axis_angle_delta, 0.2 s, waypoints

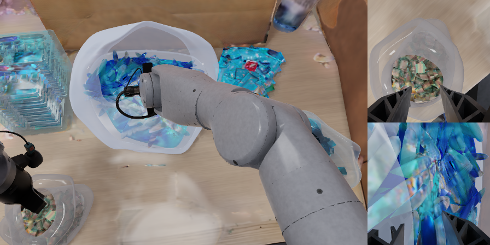R 634 23 62, 58 19 -79, 81 -3 59, 28. L 307 279 175, 0 0 -100, -68 -73 0, 30. Camera 97 -15 843, 46 -7 -88, -14 -99 0

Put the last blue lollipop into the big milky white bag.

right position: -0.8 0.0 3.8; rotation: -0.81 -0.57 0.15 0.3; gripper: 2.9
left position: 0.0 0.0 0.0; rotation: 0.06 0.94 -0.34 0.2; gripper: 2.9
